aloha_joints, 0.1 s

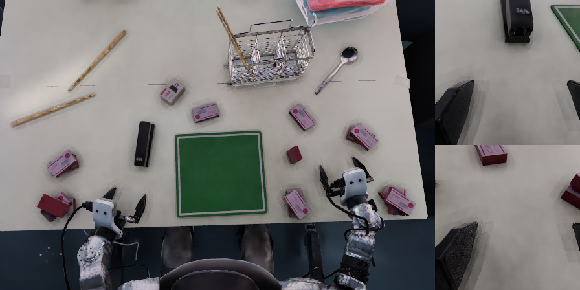R joints 13 -35 -23 0 18 15 37, 270 -320 25, 88 14 -45, 23 -96 15, 82. L joints 35 25 27 -34 -31 33 -33, 197 226 33, 83 -29 -47, -23 -96 18, 82. Camera 149 7 863, 21 -1 -98, -1 -100 1
[0.611, 0.435, 0.465, -0.596, -0.533, 0.584, -0.575, 1.00, 0.233, -0.613, -0.405, 0.001, 0.307, 0.254, 0.645, 1.00]

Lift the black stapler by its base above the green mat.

[0.557, 0.437, 0.461, -0.700, -0.556, 0.702, -0.455, 0.78, 0.233, -0.613, -0.405, 0.001, 0.307, 0.254, 0.645, 1.00]
